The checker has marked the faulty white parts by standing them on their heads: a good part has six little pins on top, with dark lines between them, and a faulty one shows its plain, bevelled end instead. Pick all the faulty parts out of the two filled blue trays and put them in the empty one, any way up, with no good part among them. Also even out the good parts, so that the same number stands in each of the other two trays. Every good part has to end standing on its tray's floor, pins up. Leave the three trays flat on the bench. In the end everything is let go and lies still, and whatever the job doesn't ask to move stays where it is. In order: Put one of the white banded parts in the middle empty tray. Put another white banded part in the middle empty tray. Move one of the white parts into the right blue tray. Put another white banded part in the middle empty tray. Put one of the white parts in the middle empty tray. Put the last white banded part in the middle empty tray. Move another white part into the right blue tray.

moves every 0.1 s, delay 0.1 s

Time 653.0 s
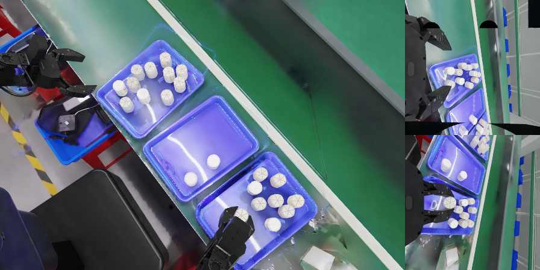C574 R531723254538576553580501440038e482653143 L417719366568567531542499409108e307691304

R532517459499509500490
R522531470499509500490
R504544485498506502490
R500543494499505501490
R496536500
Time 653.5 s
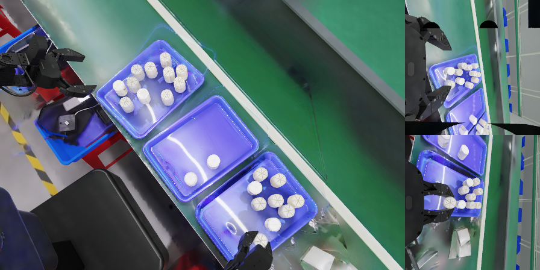C574 R543734239546576546571500430038e480648139 L417719366568567531542499409108e307691304

R497530499
R498521499
R498515499
R499508499500500500519
R499504500500500500519e497507500
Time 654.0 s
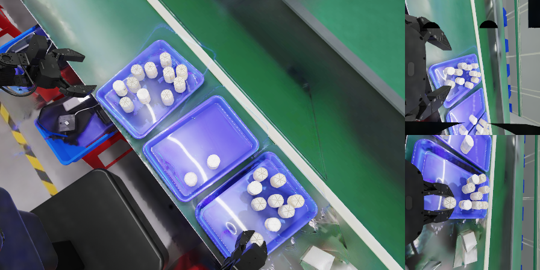C574 R543745239546576545570500429038e480656141 L417719366568567531542499409108e307691304

R499502500500500500518e498506500
R498502500499500501508
R498502499
hold
hold
